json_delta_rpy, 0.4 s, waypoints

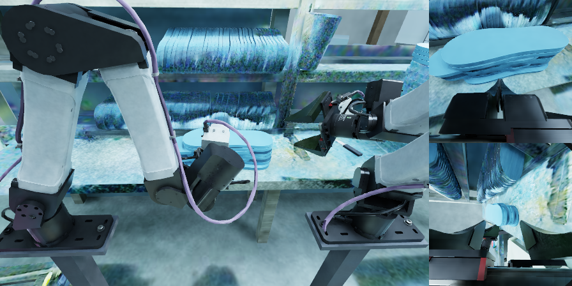R 239 -229 107, 72 62 -31, 2 -47 -88, 87. L 186 -13 25, 95 -22 -21, -22 -97 -1, 0. Camera -261 11 407, 83 -3 -56, -3 -100 1

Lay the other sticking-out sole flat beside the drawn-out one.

{"right": {"position": {"x": -0.2, "y": 0.0, "z": -0.3}, "rotation": {"roll": 0.2, "pitch": 0.1, "yaw": -0.3}}, "left": {"position": {"x": -3.1, "y": 8.0, "z": 4.5}, "rotation": {"roll": -0.3, "pitch": -0.3, "yaw": 0.5}}}
